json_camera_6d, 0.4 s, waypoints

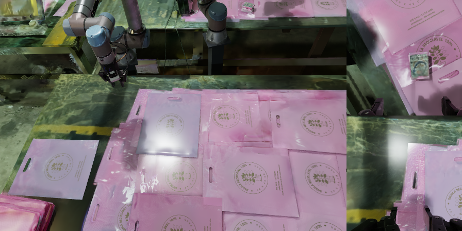R -276 -156 1224, 11 56 82, 99 4 -16, 43. L 566 -864 1675, 13 58 81, 59 -70 41, 87. Camera 1162, -11 -56 -82
{"right": {"position": [-0.276, -0.156, 1.224], "rotation": [0.122, -0.829, 0.545, 0.987, 0.041, -0.158], "gripper": 0.043}, "left": {"position": [0.566, -0.864, 1.675], "rotation": [-0.799, -0.419, 0.431, 0.587, -0.700, 0.406], "gripper": 0.087}}

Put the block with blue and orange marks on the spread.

{"right": {"position": [-0.293, -0.169, 1.227], "rotation": [0.121, -0.829, 0.546, 0.987, 0.041, -0.155], "gripper": 0.043}, "left": {"position": [0.561, -0.880, 1.756], "rotation": [-0.839, -0.396, 0.373, 0.534, -0.731, 0.425], "gripper": 0.087}}
